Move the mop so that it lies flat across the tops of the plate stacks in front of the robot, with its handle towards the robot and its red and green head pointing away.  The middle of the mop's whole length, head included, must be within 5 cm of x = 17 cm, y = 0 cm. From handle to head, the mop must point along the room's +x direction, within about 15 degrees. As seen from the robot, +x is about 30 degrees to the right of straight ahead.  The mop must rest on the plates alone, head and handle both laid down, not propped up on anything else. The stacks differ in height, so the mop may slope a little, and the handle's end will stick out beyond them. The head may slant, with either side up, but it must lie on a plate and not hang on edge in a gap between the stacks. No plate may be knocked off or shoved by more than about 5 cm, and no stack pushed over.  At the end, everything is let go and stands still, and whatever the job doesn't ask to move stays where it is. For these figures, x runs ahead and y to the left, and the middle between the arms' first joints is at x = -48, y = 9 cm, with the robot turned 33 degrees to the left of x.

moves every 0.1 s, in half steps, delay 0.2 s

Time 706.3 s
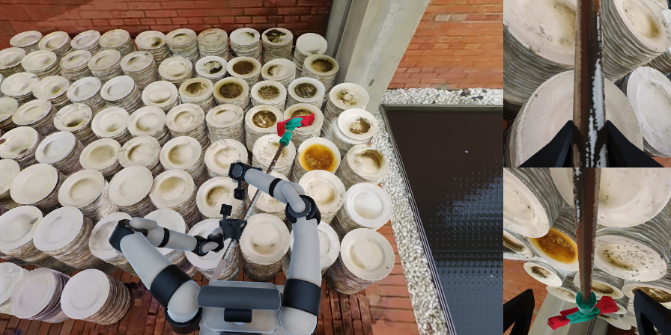C557 R504763411549580534416534542069e535685333 L491786368563552557577450461022e411695322

R517572485486502507494
R517568487490504504490
R517566487492502502493
R514550489
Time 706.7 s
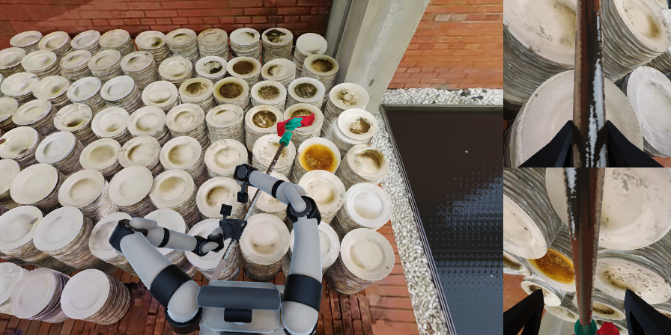C557 R507776409547584526416534542054e536691335 L491786368563552557577450461022e411696322

R508532496 Le492508494
R502516500 Le490508494
R502510502
R500506500500500502460 L496500502
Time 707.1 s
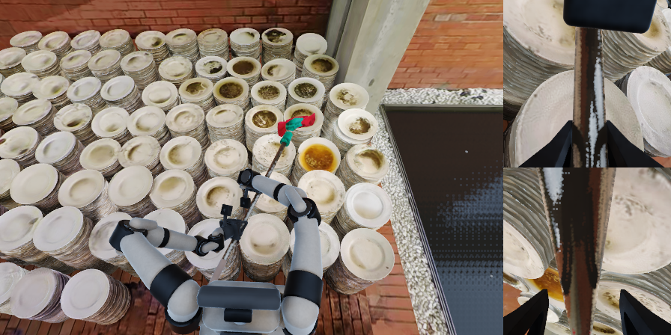C557 R510783408547585523416534542050e537694336 L492786368564552557577450460022e411696322

R500506500500500502460
R500504500500500500465
R498504498500500500479
R500504500500500500479
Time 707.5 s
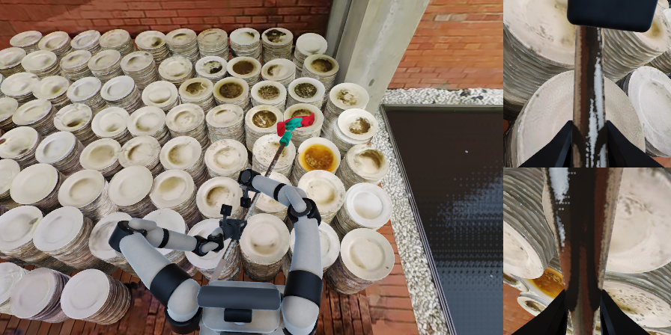C557 R509783408546586523416534542022e537695336 L491786368563552557577450460022e410697321

R500504498500500500479
R500504498
R500504498
R500504498 L500500500500500500529
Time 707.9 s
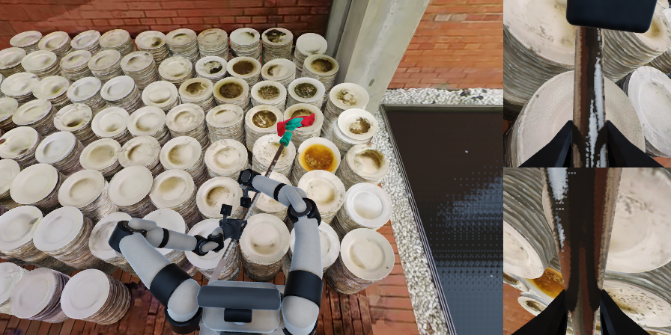C557 R510783408546586524416534542022e537695336 L491786368563552557577450460022e410697321

R500504498 L500500498500500500529
L498500498500500500525
R500496504 L493512488496500502506
R498490506 L493514488
R496492504 L495514488
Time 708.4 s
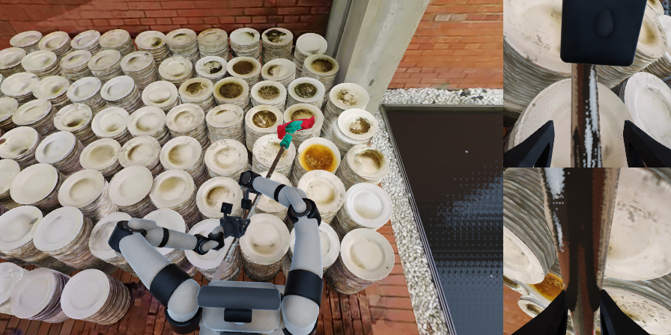C557 R510786407547586522416535541022e537696336 L492784370564550558576450459049e410696321

R496492506 L493516488494500504500
R498492506 L487494487494500504500
R498492506 L479472487
R498492504 L475468489
R496492504 L473478489
R498492506 L479486487496498504500
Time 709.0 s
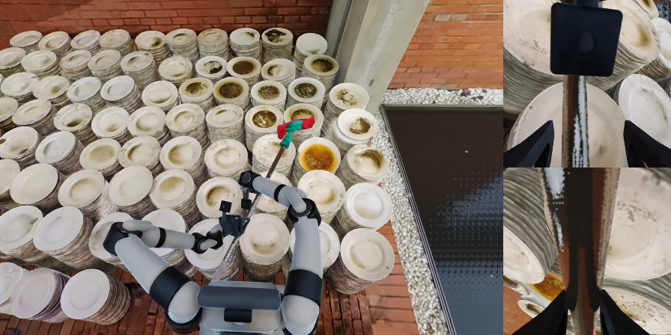C557 R510786407547586522416535541022e537696336 L491778369565549558576450458050e408692318

R498492506 L481492487494498504500
R498492504 L483500485494498504500
R498492504 L485502487494500502500e487496483
R498492506 L487506485494500502500e487500485
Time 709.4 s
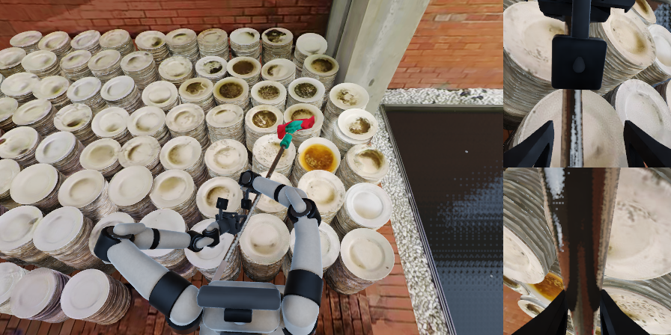C557 R510786407547586522416535541022e537696336 L488771370564549559576450459050e406687313

R496492506 L487504489494498504500
R498492506 L491508484492500504500
R498492504 L489508488494500504500
R496492504 L488504493
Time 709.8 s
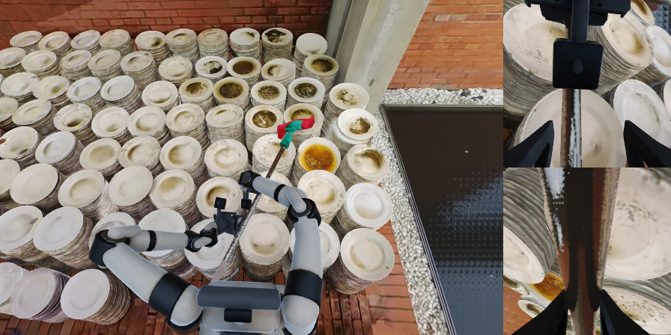C557 R510786407547586522416535542022e537696336 L487769368564550558576450459050e405685310

R498492506 L491508488494500502500
R498492506 L495512488494500502500
R498492504 L493516488494498502500
R498492504 L495516488494498502500
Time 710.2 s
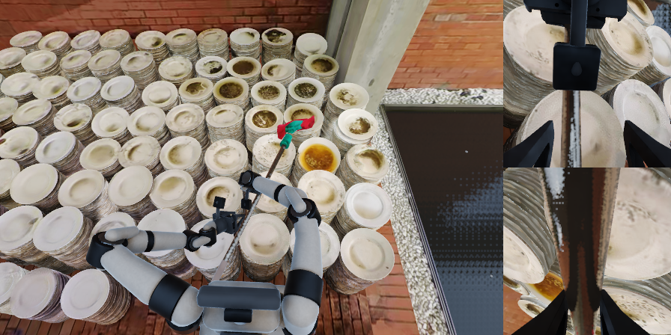C557 R510786407547586522416535542022e537695336 L487768369564550559576450459050e404684309

R498492506 L495518488494500502500
R496492506 L494518490494500504500
R496492504 L494518490494498504500
R498492504 L494518490494498502500
R498492506 L492518490494498504500
R498492506 L492518490494500504500
R496492504 L494518490494500502500
R496492504 L494516490494498502500
R498492506 L494516490494498502500
R498492506 L492518490494498504500
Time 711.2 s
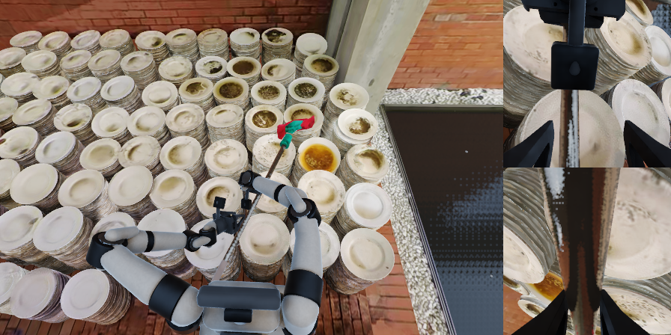C557 R510786407547586522416535542022e537695336 L487768368564549558576450458050e404684309

R498492504 L494518490494500504500
R498492504 L494518490494500504500
R498492504 L494518490494498504500
R498492506 L494518490494498504500
R498492506 L492516490494498502500
R496492504 L492516490494498502500
R496492504 L494518490494500502500
R498492504 L494518490494500504500
R498492504 L494518490494498504500
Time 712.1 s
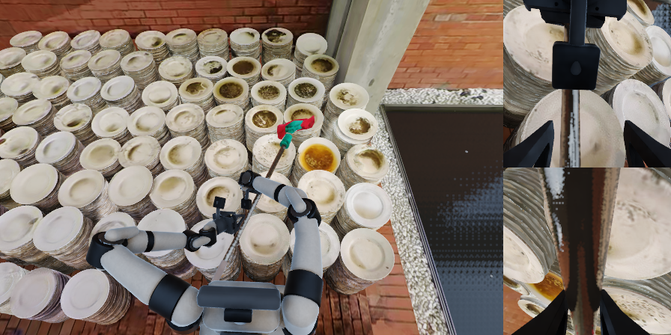C557 R510786407547586522416535542022e537695336 L487768368564549558576450458050e404684309

R498492506 L494518490494498504500
R498492506 L492516490494498502500
R498492504 L492518490494498502500
R498496506502500502490e502500500 L494518490494500504500
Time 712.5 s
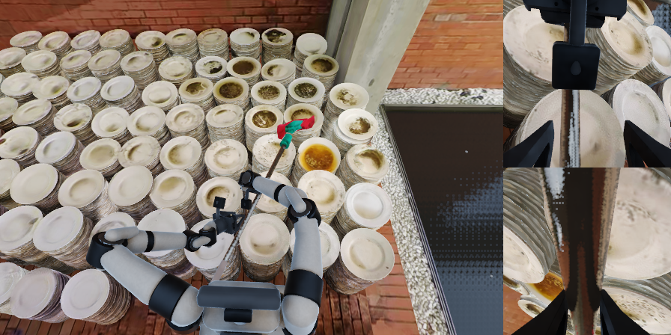C557 R510786407546586522416535542022e538696336 L487768368564550559576450459050e404684309

R501500514502500510490e510504500 L494518490494500504500
R505508526505498518490e524512501 L494518490494498502500
R519518533507498524490e538520500 L494516490494498502500
R532526539507502530490e548528498 L494518490494500504500
R544528542510502536490e558534495 L494518490494500504500
R560528547512504540490e564538491 L494516490494498502500
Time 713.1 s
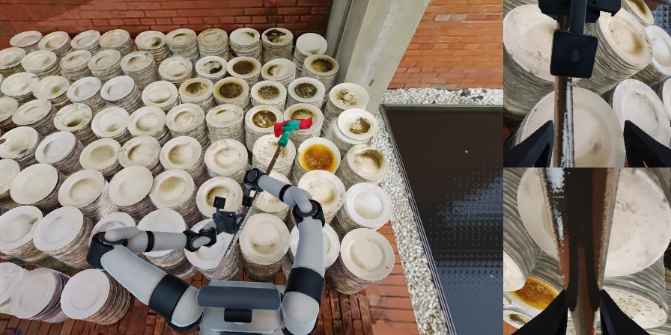C557 R510789413530592527410517541022e544700336 L487768368564550559576450459050e404684309

R580530547514506539490e569542485 L494516490494498502500
R598530544516508539490e573544481 L494518490494500504500
R620532533518508535490e575544473 L494518490494500504500
R637530522519508533490e575544467 L494516490494500502500
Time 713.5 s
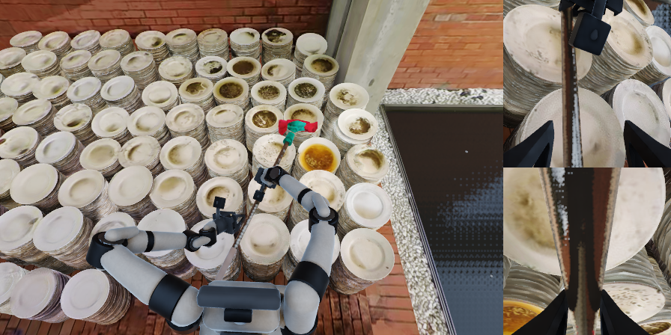C557 R521794423501593536411485543022e557707333 L487768368564550559576450459050e404684309

R650528507519508529490e572542461 L494516490494498502500
R660524493519510525490e570538457 L494516490494498504500
R661520479517510523490e566534453 L492518490494498504500
R661518465517508519490e558528451 L494518490494500502500
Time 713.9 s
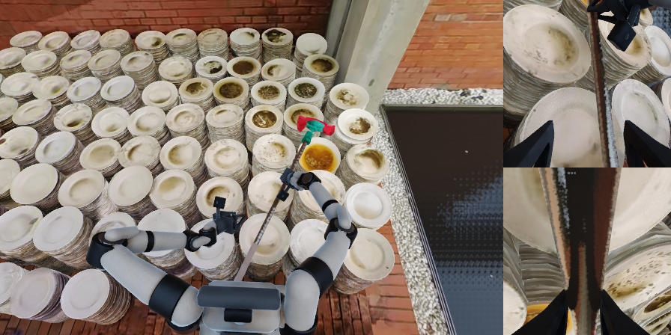C557 R549799425482585549419459542022e571716326 L487768368564549558576450459050e404684309

R654512453515506513490e552522452 L494516490494500502500
R640506446512506509490e546516452 L494516490494498504500
R624496447512504509490e540510456 L494518490494498504500
R606492451510502508490e532506463 L494518490494498504500
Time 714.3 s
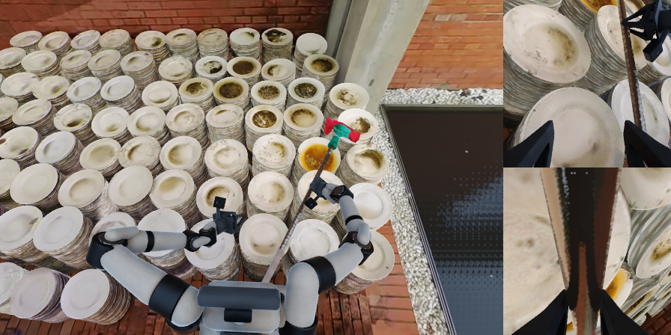C557 R579802417475577558427446541022e581721317 L487768368564549558576450458050e404684309

R584490458508502504490e525504471 L494518490494500502500
R559490469506502502490e519500477 L492518490494500502500
R533490483e511498485 L494516490494498502500
R510486500e504498494 L494516490494498504500
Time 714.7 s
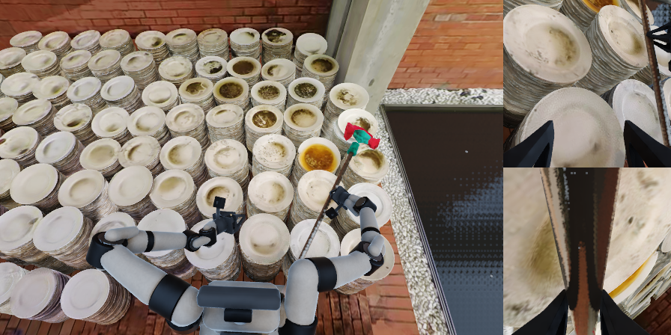C557 R597803407474574562429442540022e587723311 L487768368565549558576450458050e404684309

R498484508506500504490 L492518490494498504500
R494484510506500504490 L494518490494498504500
R498488508 L494518490494498504500
R502486508 L494518490494500504500
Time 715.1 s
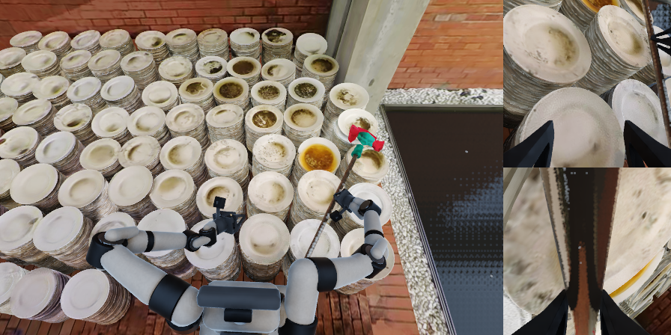C557 R598803406474574562429442540022e588723310 L487768368564549558576450459050e404684309

R502486510 L494518490494500502500
R502484510 L492516490494498502500
R500486510 L494516490494498502500
R500486510 L494518490494500504500
R500486510 L494518490494500504500
R500486510 L494518490494498504500
R500486510 L494516490494498502500
R500486508 L492516490494498502500
R500488508 L494518490494500504500
R500488508 L494518490494500504500
R500488508 L494516490494498502500
R500488508 L494516490494498502500
R500488508 L494518490494500504500
R500490506 L494518490494500504500
R500492504 L494516490494500502500
R502494502 L494516490494500502500
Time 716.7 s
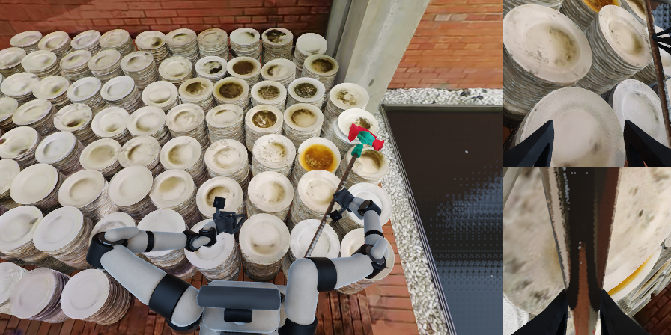C557 R598802406474573563430441539022e588723310 L487768368564550559576450459050e404684309

R500494502 L494518490494498504500
R502494502 L494518490494498504500
R500498502 L492518490494498504500
L492518490494498504500
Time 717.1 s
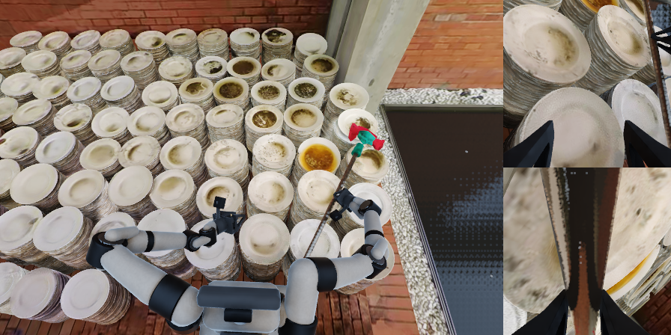C557 R598801407473573564430440539022e588723310 L487768368564549558576450459050e404684309

L494518490494498502500
R502504502498500500490 L494518490494500502500
R504508502 L494518490494500504500
R504510500496500502490 L494516490494500504500
R502514498494498502490 L494516490494498502500
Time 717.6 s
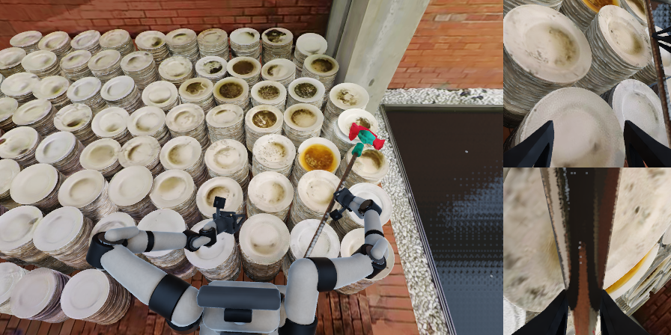C557 R599801407474572564430440539022e587723311 L487768368564549558576450459050e404684309

R500514500494498502490 L494516490494498502500
R498512502e494524504 L494518490494498504500
R498510502496500502490e496526500 L494518490494500504500
R500518496494500502490 L494518490494500504500
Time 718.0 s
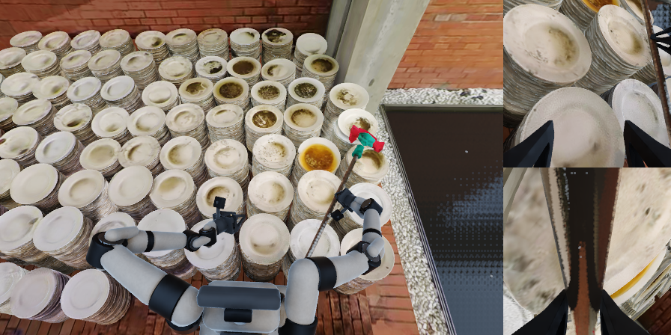C557 R600803408472573562431440540022e585726313 L487768368564550558576450459050e404684309

R498528490492498500490 L492518490494498502500
R492526492 L494516490494498502500
R492518496e498524496 L494518490494498504500
R494512498e498526494 L494518490494500504500
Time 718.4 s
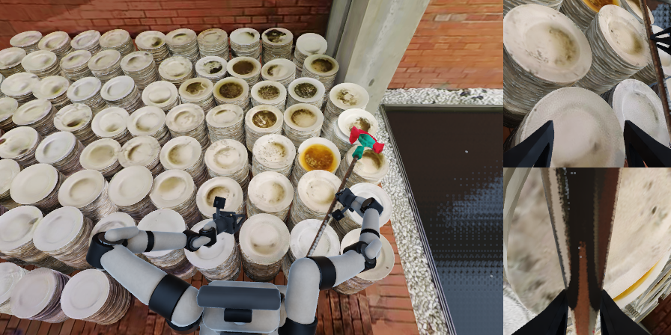C557 R601806407473575560431442542022e584729314 L487768368564550558576450459050e404684309

R496520494 L494518490494500502500
R496526492 L492516490494498502500
R492520496 L494516490494498502500
R492516498e492522500 L494518490494498504500
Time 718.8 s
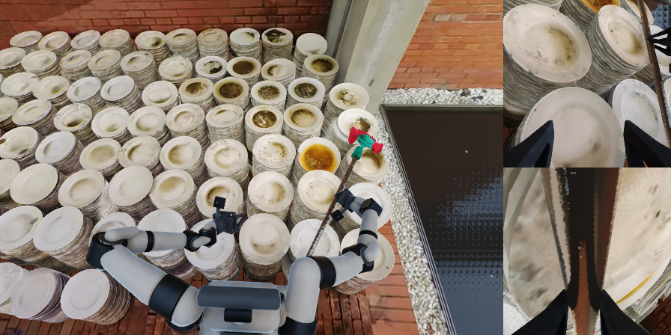C557 R601807407472575560431441541022e583733314 L487768368564550558576450459050e404684309

R494518496e490524500 L494518490494500504500
R492524492 L494518490494500504500
R490526492 L492516490494498502500
R488526493494498502490 L494516490494498502500
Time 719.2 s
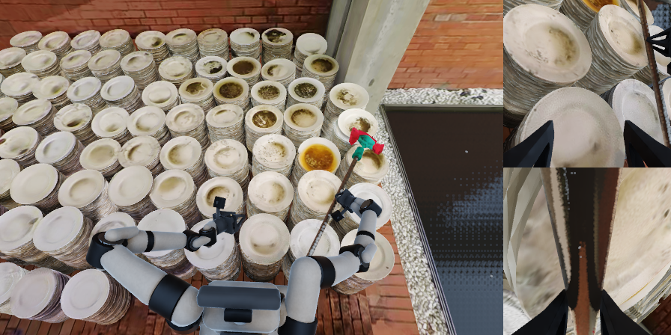C557 R602808408473574561431440541022e582735315 L487768368564550558576450459050e404684309

R486524493494500504490e486518507 L494516490494498504500
R486522491494498502490e494518496 L494518490494500504500
R500500500500500500490 L494518490494500502500
R500500500 L494516490
